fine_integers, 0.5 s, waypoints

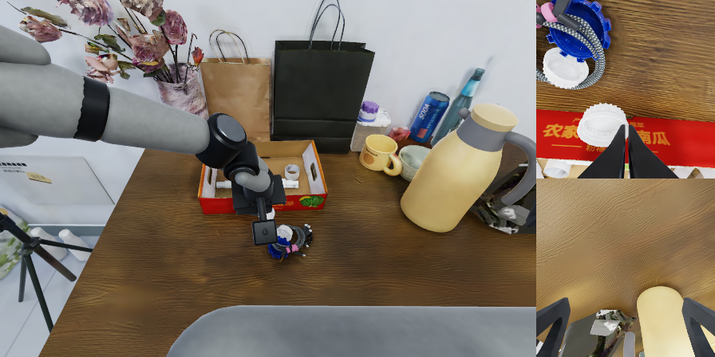R 250 -341 264, 0 0 -100, 50 87 0, 89. L 424 77 79, 18 2 -98, -16 99 -1, 2. Base. Camera 62 58 554, 70 0 -71, 0 -100 1
24989,-34121,26426,-8134,-30298,11,8928,42380,7668,7925,-2334,29489,114,226,0,0,0

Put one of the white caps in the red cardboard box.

24987,-34123,26413,-8126,-30295,20,8928,42636,7746,8154,-2501,29463,127,0,0,0,-3
